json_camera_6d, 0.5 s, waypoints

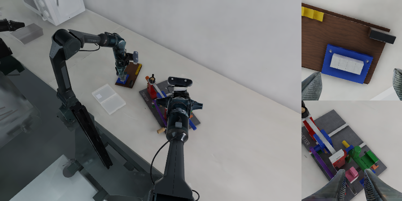R 112 4 786, 14 -9 99, 98 11 -13, 23. L -155 -158 1132, 2 55 83, 4 83 -55, 85. Camera 907, 0 -58 -81
{"right": {"position": [0.112, 0.004, 0.786], "rotation": [0.100, -0.990, -0.104, 0.985, 0.114, -0.133], "gripper": 0.023}, "left": {"position": [-0.155, -0.158, 1.132], "rotation": [0.999, -0.047, 0.010, 0.045, 0.832, -0.553], "gripper": 0.085}}

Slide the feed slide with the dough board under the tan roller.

{"right": {"position": [0.112, 0.004, 0.786], "rotation": [0.101, -0.990, -0.102, 0.984, 0.114, -0.134], "gripper": 0.025}, "left": {"position": [-0.134, -0.136, 1.116], "rotation": [0.803, -0.542, 0.249, 0.593, 0.685, -0.422], "gripper": 0.034}}
